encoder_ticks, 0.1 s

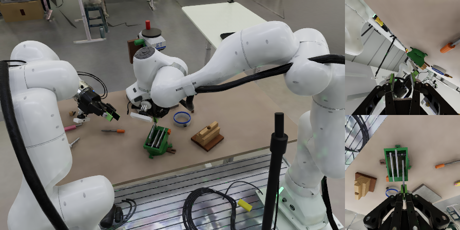R joints 70 15 -17 -106 -6 120 -85, 373 80 120, 14 -9 -99, 58 81 1, 5. L joints 7 27 -6 -102 -37 64 -70, 406 250 140, -76 -60 -26, 61 -52 -60, 53. Camera -397 231 834, 72 -21 -66, -28 -96 0
2850,2216,1859,838,1976,3417,1084,5,2123,2355,1983,889,1622,2780,1254,53

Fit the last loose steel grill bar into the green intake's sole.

2853,2215,1861,841,1978,3411,1086,0,2123,2355,1983,889,1622,2780,1254,53
